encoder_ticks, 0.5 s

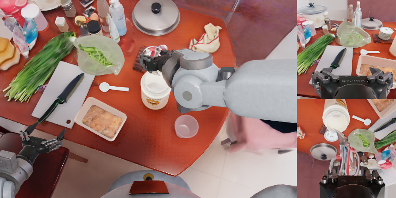R joints -100 -63 78 129 -14 -4 -37, 460 -15 404, 65 30 -70, -30 95 13, 56. L joints 129 -72 -74 -137 -28 31 30, 302 345 193, 80 -19 -58, -24 -97 -1, 102. Camera 96 0 1020, 34 -1 -94, -2 -100 0
913,1333,2937,3518,1888,2004,1623,56,3511,1224,1204,494,1735,2398,2386,102

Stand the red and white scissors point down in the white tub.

835,1312,2874,3537,1799,1909,1647,15,3511,1224,1204,494,1735,2398,2386,102
